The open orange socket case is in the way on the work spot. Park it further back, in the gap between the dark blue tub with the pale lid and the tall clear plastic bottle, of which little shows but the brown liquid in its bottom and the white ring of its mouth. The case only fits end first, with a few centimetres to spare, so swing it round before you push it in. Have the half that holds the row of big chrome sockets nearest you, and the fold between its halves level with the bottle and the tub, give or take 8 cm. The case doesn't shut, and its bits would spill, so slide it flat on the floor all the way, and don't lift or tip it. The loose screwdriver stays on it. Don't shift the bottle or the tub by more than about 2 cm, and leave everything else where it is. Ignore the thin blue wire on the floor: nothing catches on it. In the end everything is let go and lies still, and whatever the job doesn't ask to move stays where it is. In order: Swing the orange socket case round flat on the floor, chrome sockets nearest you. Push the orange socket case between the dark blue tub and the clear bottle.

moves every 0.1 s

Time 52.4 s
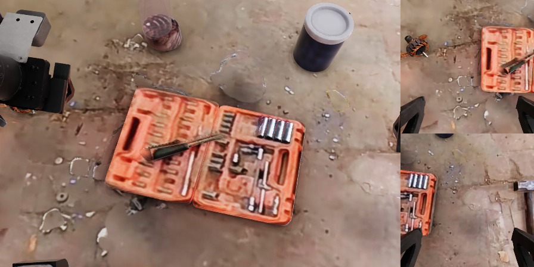C563 R586625316509587548599498486090 L441627335510589544598499481090

R494509509497504504471 L503509497499504502470
R488518518495507508471 L506517494497508503470
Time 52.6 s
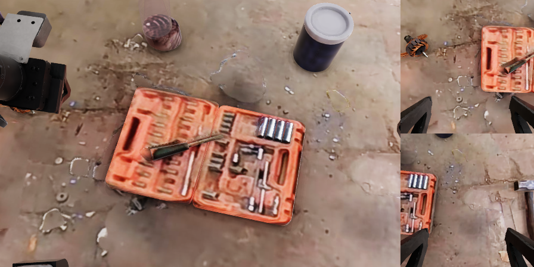C563 R585626316508588546599499485069 L442629335510590543598499480068

R479533533490514514484 L510531489495515505484
R474543543487520518500 L513537487495520507500
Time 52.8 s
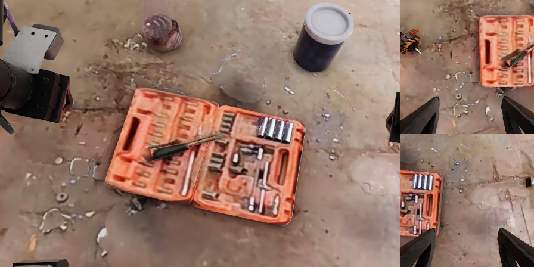C563 R581633322503592540598505481061 L443635333511592538596499474060

R471549548484526520500 L515541485496525508500
R472547549484530519500 L515542486496527508500
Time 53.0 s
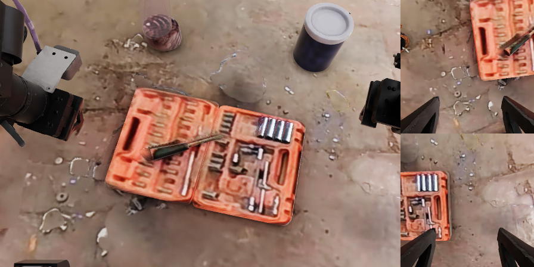C563 R577643330498596529594511469061 L446643330512594531592501462060

R473544547484532518500 L514543488497528507500
R472543544484533517500 L514543490497529507500
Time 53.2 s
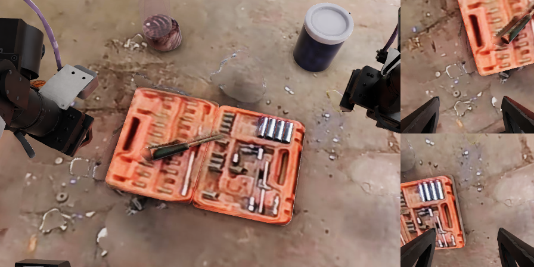C563 R573651338494598520588515455061 L448651328513596525586502450060

R472545540482533517500 L513544491497530505500
R471547537479533517500 L513544492497531504500
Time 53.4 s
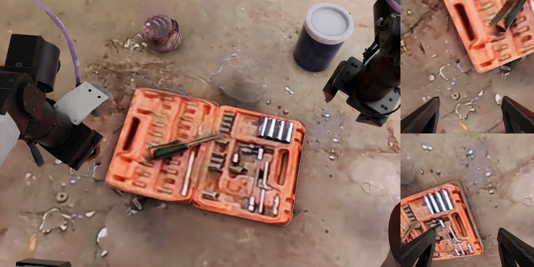C563 R569659346490599514579516441061 L450659325513597520578502438060

R472545530478531515500 L512543493497529503500
R474542523477528514500 L513542494497528501500
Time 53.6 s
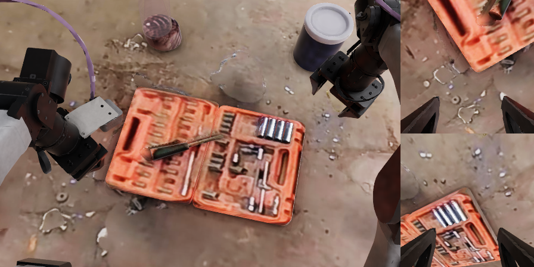C563 R566668353485599506568515429061 L451667324513598515569502427060

R477532511479523511500 L512533496498523500500
R481523504482519509500 L510525497498519499500
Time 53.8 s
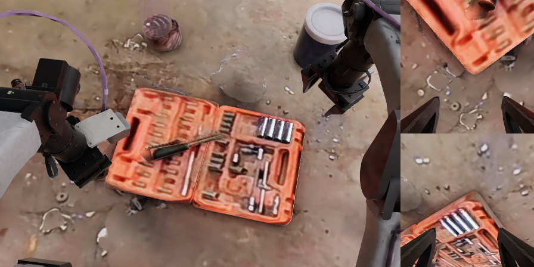C563 R563674357480598501559513421061 L452672323514598512561501420060

R486511494486513506500 L508513499500513498500
R490503490490508504500 L506506499500508497500
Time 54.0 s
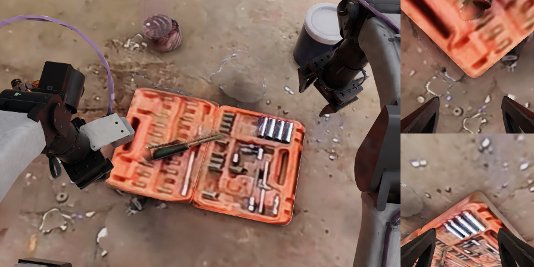C563 R562676358478598498554510416061 L453674323514598512556502417060

R492499488492504503500 L505502498499505497500
R493499489493502502500 L505501497498503498500
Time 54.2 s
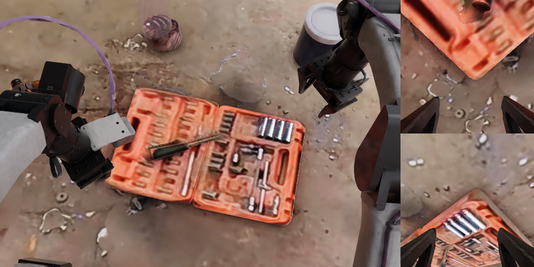C563 R562676358477597497552510415061 L453674324515598512554502416060

R494499490494501502500 L504501495498503498500
R494500491494500502500 L504501495497502498500
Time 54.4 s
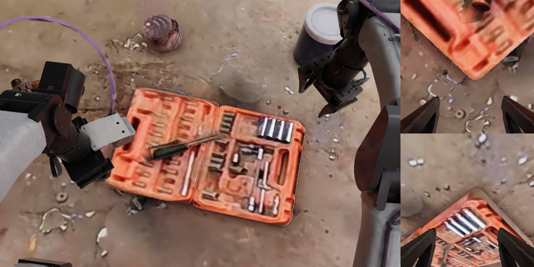C563 R562675358477597497552509415061 L453674324515598512554502416060

R494501491494500502500 L504501495497502498500
R494501491495500502500 L503501495497501498500
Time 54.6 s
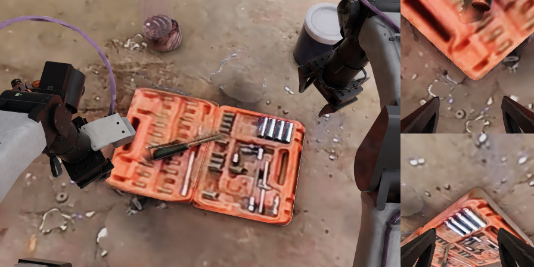C563 R562675358477597497552510415061 L453675324515598512554502416060

R494502491494500502500 L504500495497501498500
R494503490494500502500 L503500495498501498500
R494502490494500502500 L503500495498501498500
R495503491494500501500 L504500495498501498500
R495503490494500501500 L503500495497501498500
R495503490494500501500 L503500494497501498500
R495503491494500501500 L503500494497501498500
R495502490494500501500 L503500494497502498500
R495503490494500501500 L503500494497502498500
